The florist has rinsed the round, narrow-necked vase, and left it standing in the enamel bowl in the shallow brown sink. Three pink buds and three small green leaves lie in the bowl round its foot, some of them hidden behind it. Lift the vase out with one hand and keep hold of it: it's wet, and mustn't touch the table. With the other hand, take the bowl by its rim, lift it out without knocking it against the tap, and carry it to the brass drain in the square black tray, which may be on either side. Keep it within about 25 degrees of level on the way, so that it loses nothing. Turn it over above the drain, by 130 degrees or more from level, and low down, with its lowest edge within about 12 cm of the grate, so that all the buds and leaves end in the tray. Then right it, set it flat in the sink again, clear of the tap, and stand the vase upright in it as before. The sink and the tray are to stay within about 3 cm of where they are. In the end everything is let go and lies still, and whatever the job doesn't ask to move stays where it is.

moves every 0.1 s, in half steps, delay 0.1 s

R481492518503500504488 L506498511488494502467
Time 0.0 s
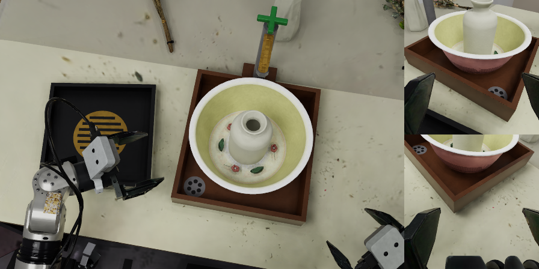C569 R565706287452551571578489561082e573692212 L484701317591520535536499407082e438699257

R463484535504502510488 L510496525478486502467
R431474561507502517493 L521494541460478503480
R407470575506500523500 L527494550448470505500
R395470583507498527500 L532504553438466507500
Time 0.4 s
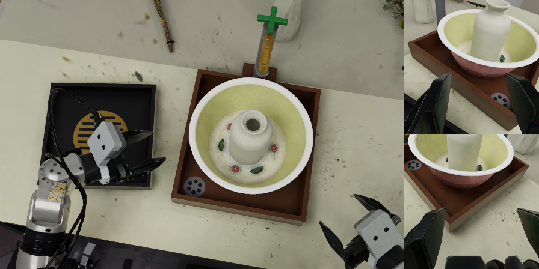C569 R556700298451543576581489558070e573695221 L487699325586528543548484414049e441697264

R392478581503498528500 L533514549434466507500
R399490582502500526500 L534528547432464506500
R403502584500500524500 L536536543430464508500
R427514569499500516500 L537542536434466507500
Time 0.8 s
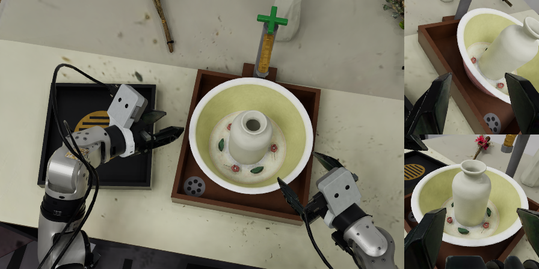C569 R538695314445530578582499558070e569700238 L494701336575548546565457438049e451692278

R449520556500500510500 L532542533437466509500
R477516530 L520542523451472508500
R488504514 L513534514461480507500
R495496505 L505518505480490503500
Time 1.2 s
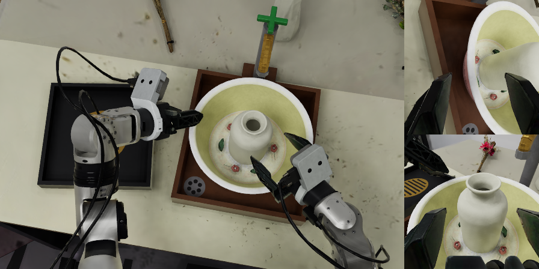C569 R532699320444528578582504558070e564702245 L499708340565564540576444466049e463687286

R494494503 L506504501492496503500
R494494503 L504496501
R494492503 L510492498
R496494501 L508492499
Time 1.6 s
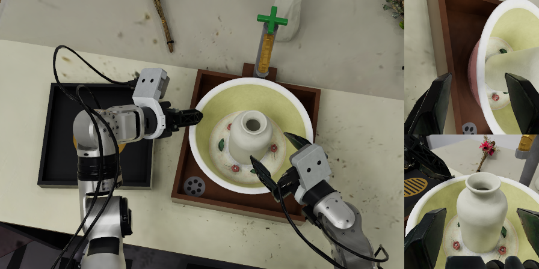C569 R532699321444528578582504558070e564702245 L498710341563567540577444471049e464686286

R498496500 L508492501
L506492501
L506494501
L504496499
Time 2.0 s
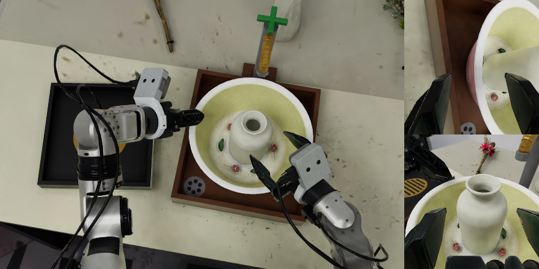C569 R532698321444528578582503558070e564702246 L499709341564566539577444469049e464686286

L500498500
L500498500
hold
hold
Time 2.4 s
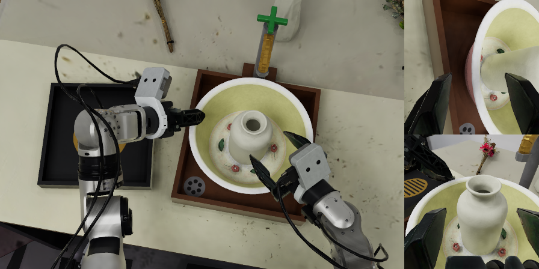C569 R532698321444528578582503558070e564702247 L500709341564566539577444469049e465686287

R489506520500500500491 L515512514502500498500
R479510540500500500491 L531526525503500495500
R473520553498502498495 L540542534
R475526555 L542552533
R479526542 L533546525
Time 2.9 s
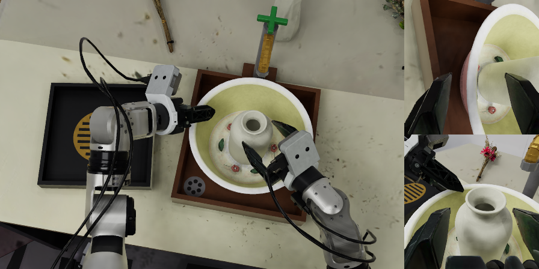C569 R527699328443526578581502558062e561702252 L507714345567563540574442468049e467684287

R487522531 L519538517
R494514515498502500460 L506522509
R499506508500500500460 L501512504
R503502504500500500469 L498506502
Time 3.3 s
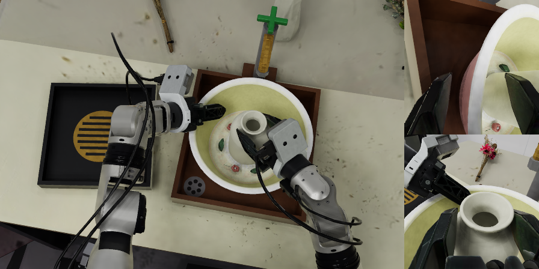C569 R525701332444527578582503558045e558701255 L509718347566564540575442469049e470682289

R500502502500500500473
R502502502498500498472
R502504502498500498473
R500484500
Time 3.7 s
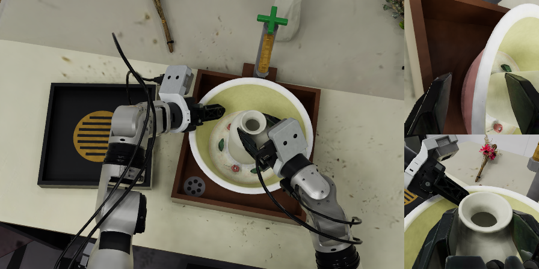C569 R525701332444527578581503558045e558701256 L509718347565564540576443469049e470682289

R502464500
R502424500 L500500500500502500460
R500386500 L500500500500502500460
R499362492505496507490 L500500500500500500465
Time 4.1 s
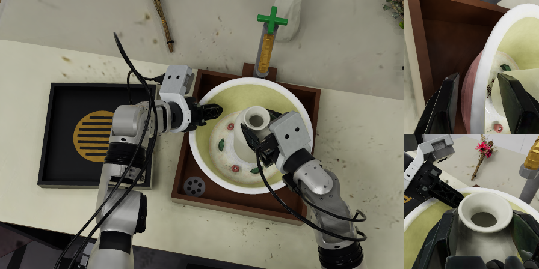C569 R526692333446530579583500556045e559696260 L510718347566564540575443468016e470681289

R506366485501496506490 L498500500500498500484
R545404464499498506490 L498500500500498500488
R574438447499498506490 L498500500500500500489
R596478433499496504490 L498500500500500500489
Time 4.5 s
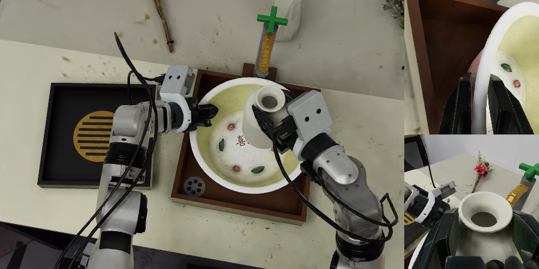C569 R534675329448530580584501555045e564688263 L510718347566564540575443468012e470682289

R595492429501492506490
R595496429505492505490
R595488429509492507490
R594484433511492504490 L498486498
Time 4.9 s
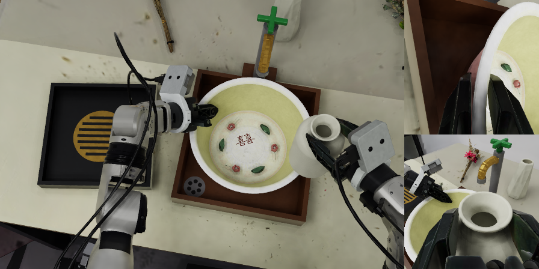C569 R554678317447533578584503555045e574688249 L510718347566564540575443468012e470682289

R593484437509494507490 L497474496
R577482452511496504490 L498464490
R563482465511498502490 L500458486
R537482481508500499490 L506464489503502491490
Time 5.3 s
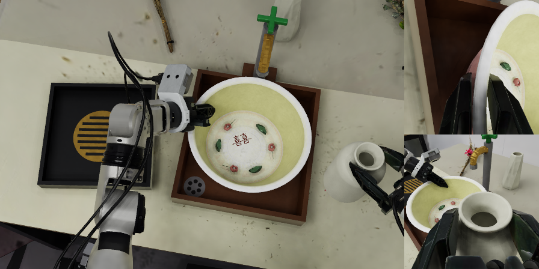C569 R567679308443529577581505558045e579687238 L507717345561568540579447470012e470683288

R521484492506502499490 L513468496504502489490
R508488497 L516472501504504487490
R508490499 L516476501504504489490
R506490499 L516480501502504489490
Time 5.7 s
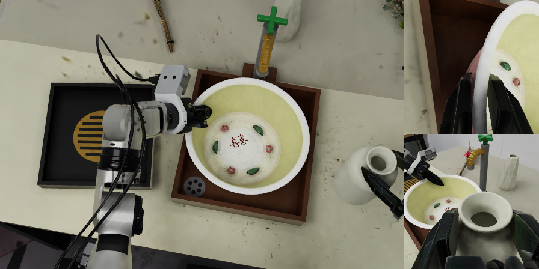C569 R569678307444528578582504558045e579686236 L506715345562568540579446470012e469684288

R506492499 L517478503505504491490
R504492497 L516480501503502491490
R504494497 L510488500503502493490
L504494501
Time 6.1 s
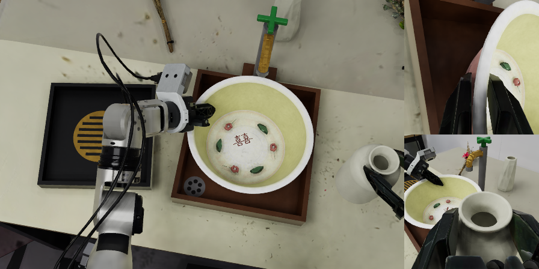C569 R570677307444527578582503557045e579686236 L509713345564565540576444468012e469683288

hold
hold
hold
hold
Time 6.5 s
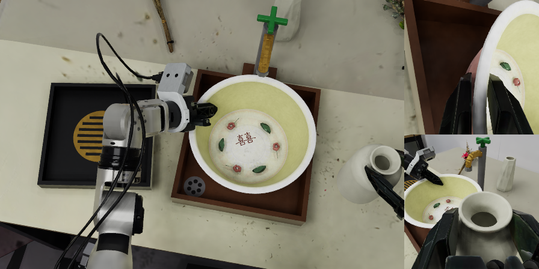C569 R570677307445528579582503557045e579686236 L509712345565565540576443468012e469681289

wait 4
L500490486488502500490
L497482470476506500490
L489470447471520499490
L482468432475532496490
L456462443493532497490
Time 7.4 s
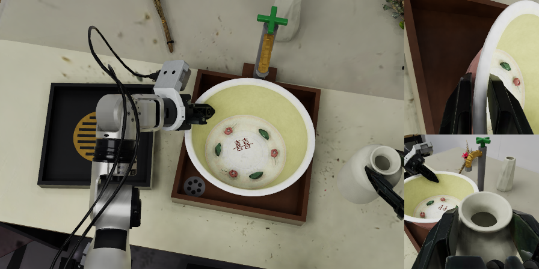C569 R570677307445528579582503557045e579686236 L506707339568568527573439468012e466677289

L434460461508528499490
L412464497520506497490
L402478521522486496490
L392488521513474494490
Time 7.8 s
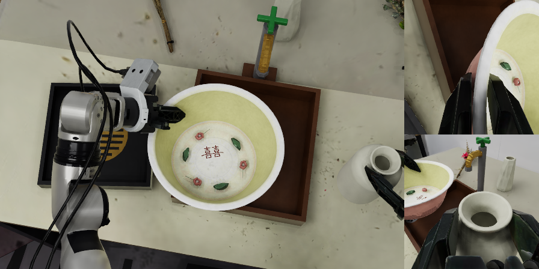C569 R570677307445528579582503557045e579686236 L490701338569566530572443460012e454674287

L380486512507468493490
L376484501503468495490
L377486495504468499490
L376476499513468506490e443480453
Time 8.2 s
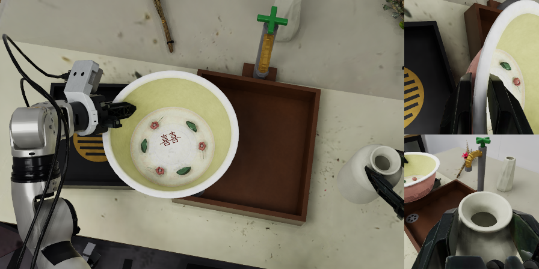C569 R570677307445528579582503557045e579686236 L467698340561564547579445473012e443673280

L375466505522468512490e447480452
L387454515534472522490
L400450521542476531490
L426438527550488540490
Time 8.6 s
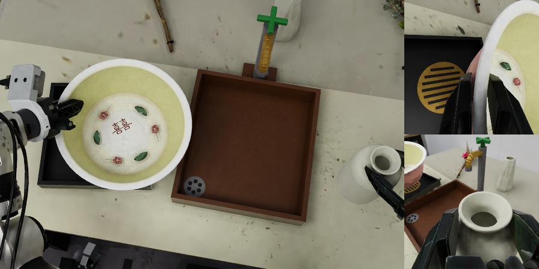C569 R570677307445528579582503557045e579686236 L446692341543562566589461479012e435670273

L448428529553496546490
L472434525551502550490
L475442522550502554490
L479444520550500556490
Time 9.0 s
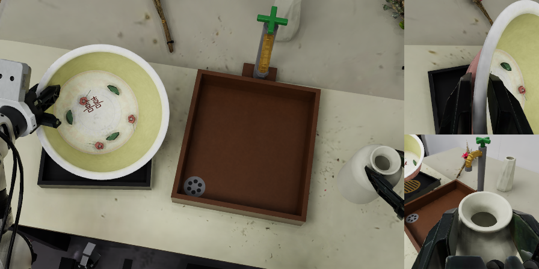C569 R570677307445528579582503557045e579686236 L441684345530552580595494469012e432671268

L477442520552500556490
L474442513554494556490
L469438509557492557490
L470426501562488556490
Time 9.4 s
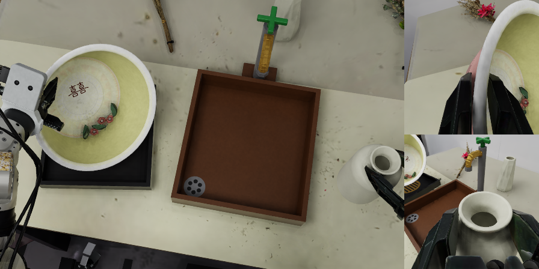C569 R570677307445528579582503557045e579686236 L441680347519538590590531468012e429675263

L471416497566488554490
L480414487568488551490
L486414480568488551490
L501424471565492550490
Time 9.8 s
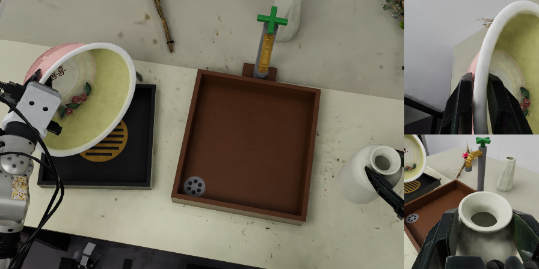C569 R570677307445528579582503557045e579686236 L440674345510514598576562483011e428679256

L512436465563494548490
L525454457561496546490
L532464452559498549490
L539478445555500549490
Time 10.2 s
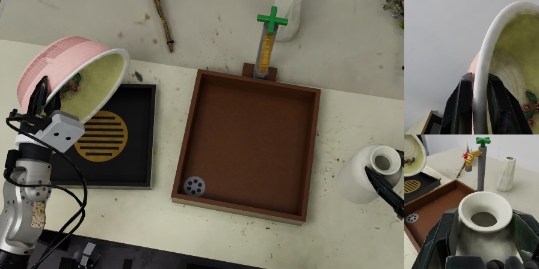C569 R570677307445528579582503557045e579686236 L448670338513486598555584504011e427684249

L547490441551504550490
L546502437549504550490
L546508435549506550490
L543518434547506551490
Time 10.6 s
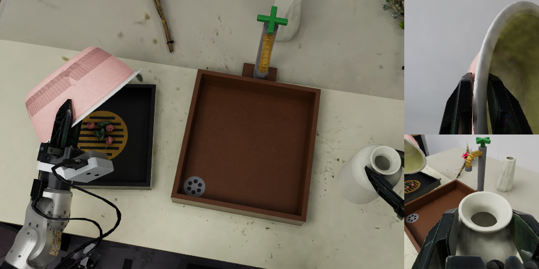C569 R570677307445528579582503557045e579686236 L456674329524472593534592519011e427686244

L545524431545508551490
L535520441538506544490
L526514451532504535490
L509500468524500520490
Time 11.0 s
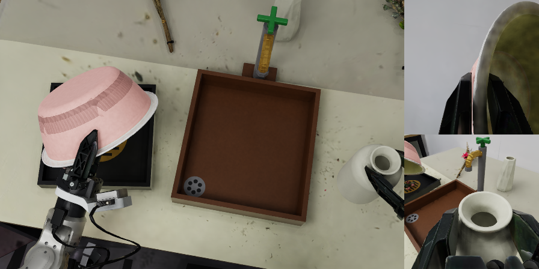C569 R570677307445528579582503557045e579686236 L465681320538465586512594533011e427686240

L497490482518498511490
L490486490513496506490
L488486492513496504490
L488486492513496504490
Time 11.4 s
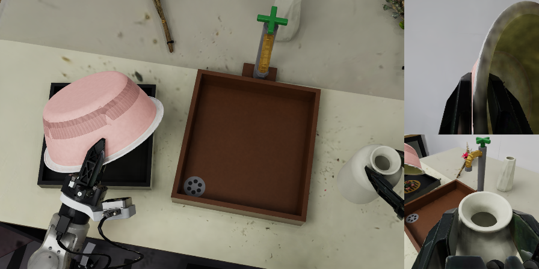C569 R570677307445528579582503557045e579686236 L466681318541464584510593535011e427687239

L488486492513494504490
L489488496509496503490
L491490497506496501490
L496492499
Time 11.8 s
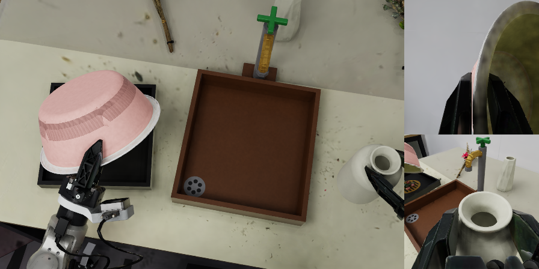C569 R570677307445527579582503557045e579686236 L465680318540461583508592539011e427686239

hold
hold
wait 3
L488488514494496489490
L477476530486492478490
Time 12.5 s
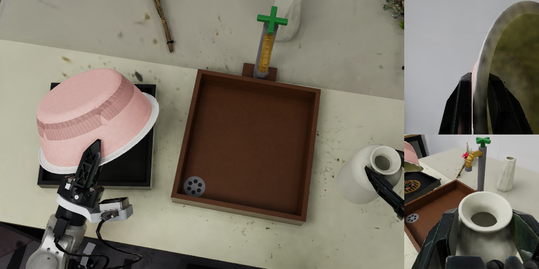C569 R570677307444527579582503557045e579686236 L464679318539460583508591540011e427686240

L457458554473486460490
L445444570466484447490
L434442576459484438490
L428446577457484436490
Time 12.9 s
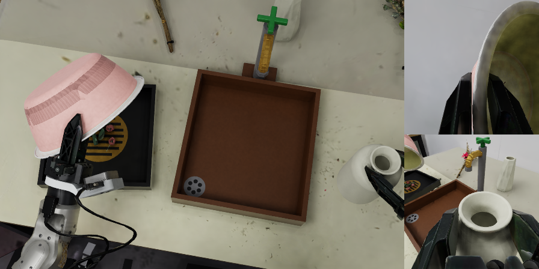C569 R570677307444527579582503557045e579686236 L454670330518467593531592526011e427686245

L425464572451488437490
L420476568449488438490
L433500556445494438490
L449514547445500438490
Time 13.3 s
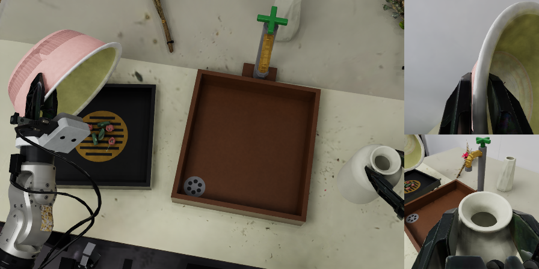C569 R570677307444527579582503557045e579686236 L441665342502493600562578505012e428683254

L474534535443506439490
L490546526443508441490
L511554514443512441490
L515554507445512440490
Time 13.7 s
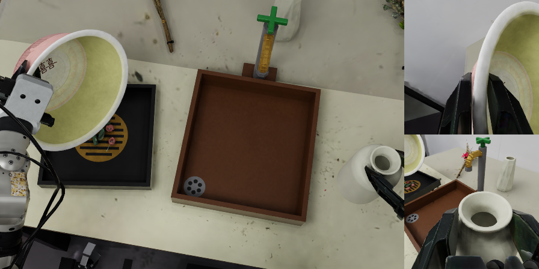C569 R570677307444527579582503557045e579686236 L437671347506524597586548482012e429677262

L518542499449510438490
L515538493450506435490
L514546485450502434490
L517548481454500433490
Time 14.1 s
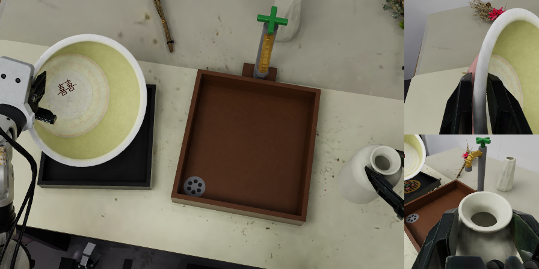C569 R570677307444527579582503557045e579686236 L438679347520546586596507474011e432673268

L526558475452500433490
L546560474450504432490
L587558473451516439490
L617558472450526446490
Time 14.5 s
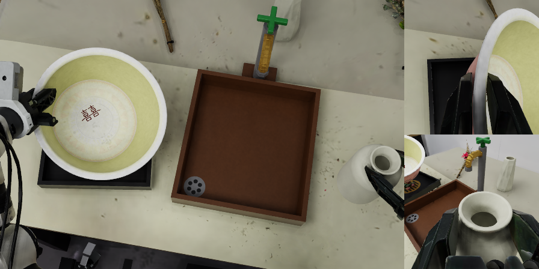C569 R570677307444527579582503557045e579686236 L442690343536561571593466482011e436671273

L646548475460538456490
L655532481470542465490
L659514493486544476490
L662500498495544483490
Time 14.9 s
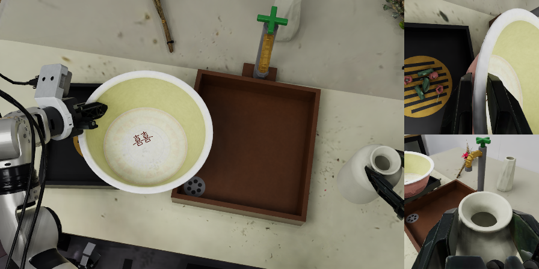C569 R570677307444527579582503557045e579686236 L467700340559566547580446475011e443673280

L658492489496544490490
L656492473493546493490
L646508463481536495490
L639524460471524495490
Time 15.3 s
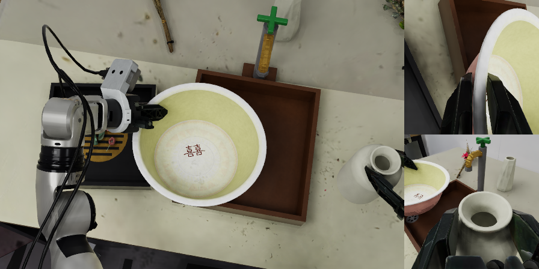C569 R570677307444527579582503557045e579686236 L493703337568568529573444460011e455675287

L605530494477498494490
L572522530490476492490e548502510
L544512553515472491490e518522499
L536496557532478484490
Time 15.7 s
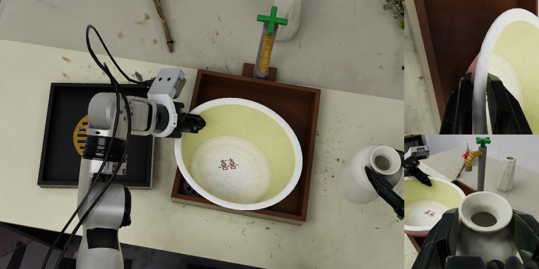C569 R570677307444527579582503557045e579686236 L503713339561574528579444474011e465678289

L538494546535494482490
L538498542534500484490
L529506527525506490490
L524512512515506493490
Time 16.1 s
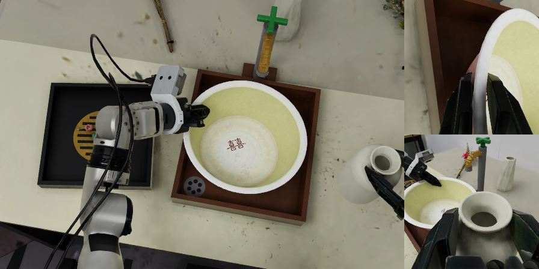C569 R570677307444527579582503557045e579686236 L506716347564563543577444469011e465683288

L518508501508506497490
L515506495504506497490
L515502493502508500490
L517502493502508500490
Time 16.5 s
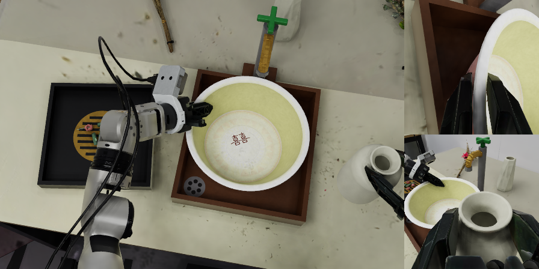C569 R570677307444527579582503557045e579686236 L507716348566560545575443467011e465684287

L515502493500506500490
L515502493500506500490
L513500492498506500490
L511502492
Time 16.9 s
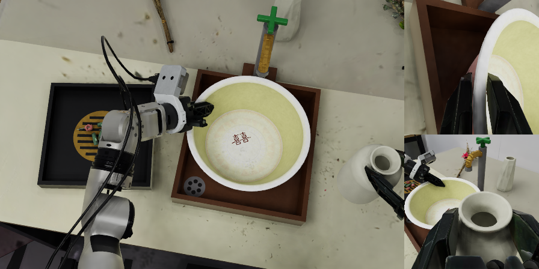C569 R570677307444527578582503557045e579686236 L508716348566560545575443466011e465684287

L509502492
L507502493
L505502495
L506500497
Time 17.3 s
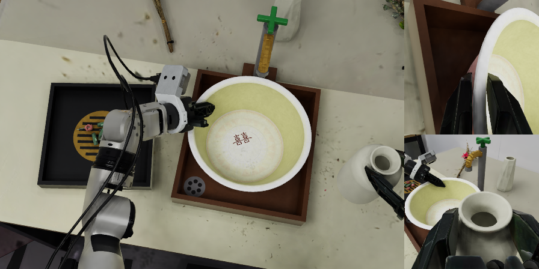C569 R570677307444527578582503557045e579686236 L508716348566561545575444465011e465684287

L504500497
hold
hold
hold
R480498512 L502498500502500500539
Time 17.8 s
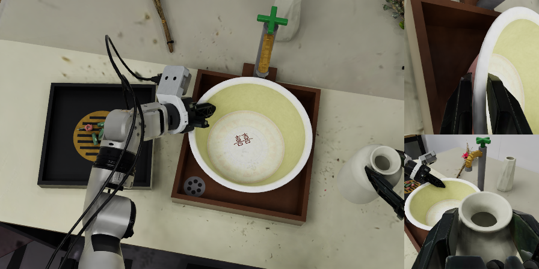C569 R570677307444527578582503557045e579686237 L508717347566561544575444465011e465684287

R459494523 L502498500502500500539
R422490542 L501492506504498497529
R401494552 L496490511504498497510
R388494558 L484482503
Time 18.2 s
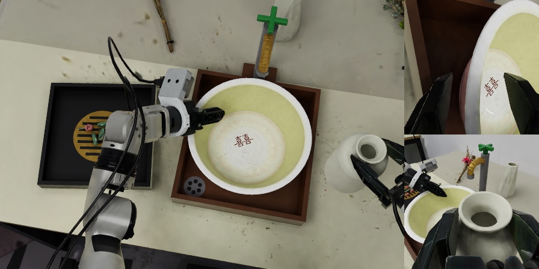C569 R560674314445526579582502557045e577686244 L509717346567561542574443465048e465685287

R386498558 L473472495
R386498558 L460456482514508500500
R386500558495498497490 L453446474528516497500
R387512560 L446442467544526496500
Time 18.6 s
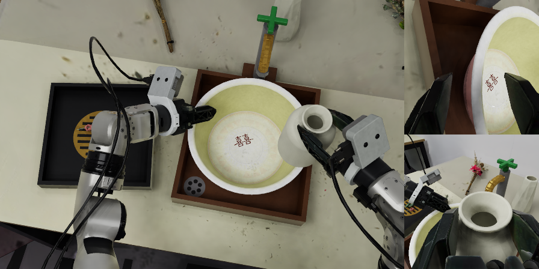C569 R540671324443526578581503558045e568687258 L502712344567559545574446459048e458686284

R395522563 L456442457552534495500
R431564548499506494490 L460452446556538496500
R461594535501508494490 L463464437558538496500
R485608519505506493490 L464474433558538496500
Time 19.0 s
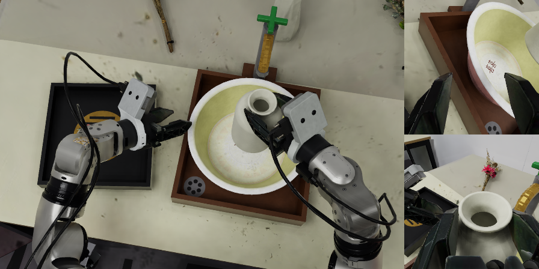C569 R525682331443529577581507558045e560691264 L493706334578544544561460432048e444689274

R488600510507502495490 L462474433562536495500
R491570506511500494490 L463474437562532495500
R487548504510498496490 L462474442560530496500
R487526506510498496490 L469474459550524497500
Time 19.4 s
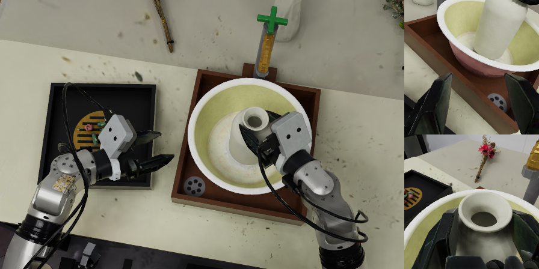C569 R525699332445530578583506556045e559699257 L488704321589527538543483411048e435692261

R489520504508496497490 L471480471538516499500
R489510504508498497490 L480488487523506502500
R490504502505498495490 L483496497511500502500
R490504500501498496526 L488498502
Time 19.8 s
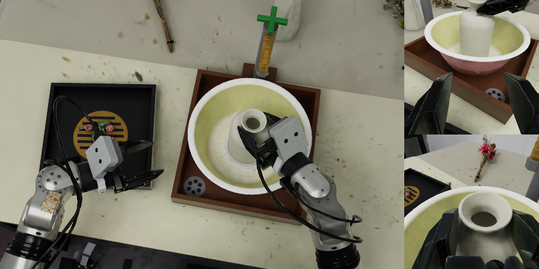C569 R525701333444527579582504557045e558701255 L485701317592520534535498406048e433693256

R490504500501498496526 L488502502
R492504499501498496520 L489502504
R492504499 L489504504
R494504499 L490502504
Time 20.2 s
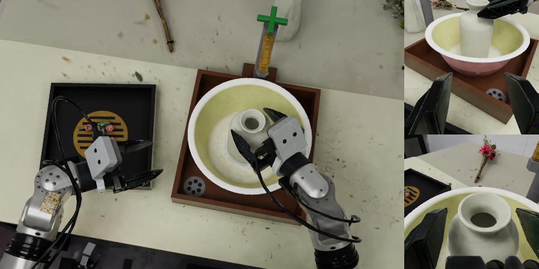C569 R524701333444527578582503557069e558701255 L485701317592520535536498407048e433693256

R496502499 L494502501
hold
R506494487
R516490473
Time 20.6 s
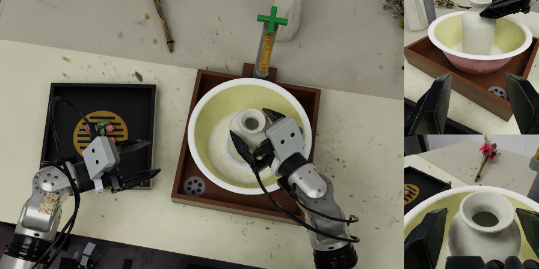C569 R524702332444528578582502558069e559701254 L484701317591520536537498407048e433693256

R536480447
R550470426
R550462412499496506500
R550458412501496506500
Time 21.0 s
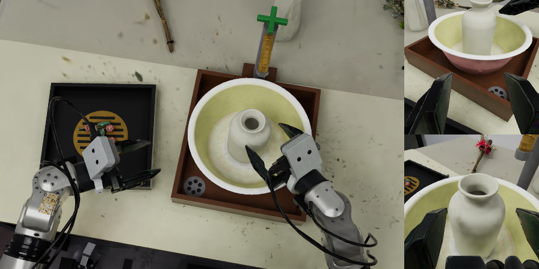C569 R533699322446530579583501556069e564702247 L484701317591520536537498407048e433693256

R534464429501496506500
R525470447501496506500
R511482470
R506492485
